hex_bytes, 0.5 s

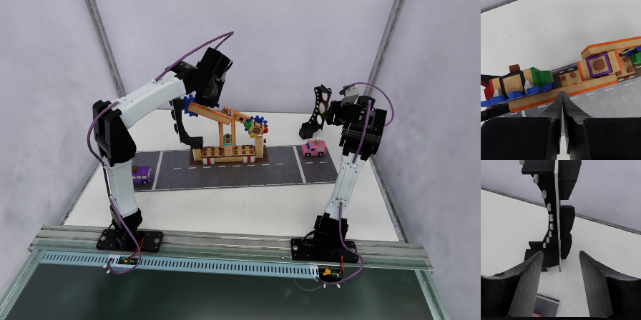R 365 666 986, -33 10 94, 94 1 33, 46. L -110 530 847, 3 59 80, 95 23 -21, 0. Camera 819, -1 69 73, 100 1 0

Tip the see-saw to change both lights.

77D8028998057E78027AE6E47EA8A07F58127DFFFF
